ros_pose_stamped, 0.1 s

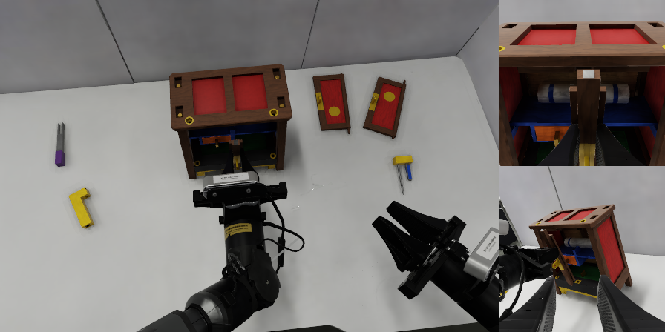R 263 -201 256, 77 63 -6, 59 -75 -29, 30. L 400 1 187, 97 0 -24, 0 -100 0, 11. Camera 156 6 760, 37 -4 -93, -9 -100 1
right_pose: {position: {x: 0.2625, y: -0.2012, z: 0.2560}, orientation: {x: -0.716, y: -0.140, z: -0.604, w: 0.322}}
right_gripper: {position: 0.0297}
left_pose: {position: {x: 0.4002, y: 0.0014, z: 0.1867}, orientation: {x: -0.787, y: -0.001, z: -0.617, w: 0.002}}
left_gripper: {position: 0.0114}

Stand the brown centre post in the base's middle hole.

right_pose: {position: {x: 0.2625, y: -0.2012, z: 0.2560}, orientation: {x: -0.715, y: -0.140, z: -0.604, w: 0.322}}
right_gripper: {position: 0.0299}
left_pose: {position: {x: 0.4122, y: 0.0043, z: 0.1842}, orientation: {x: -0.779, y: -0.004, z: -0.627, w: 0.005}}
left_gripper: {position: 0.0000}
